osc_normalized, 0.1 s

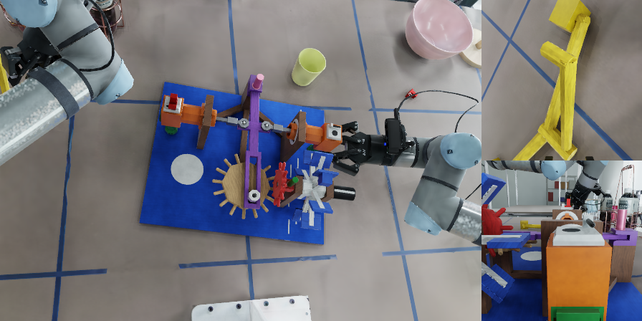R 467 -196 53, 17 95 -25, 99 -17 1, 40. L 600 471 97, -27 54 -80, 51 -62 -60, 34. Camera 152 199 850, 32 -22 -92, -8 -98 20

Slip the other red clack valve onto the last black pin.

[-0.012, -0.063, 0.017, 0.000, 0.000, 0.000, 0.09, 0.000, 0.000, 0.000, 0.000, 0.000, 0.000, 0.23]
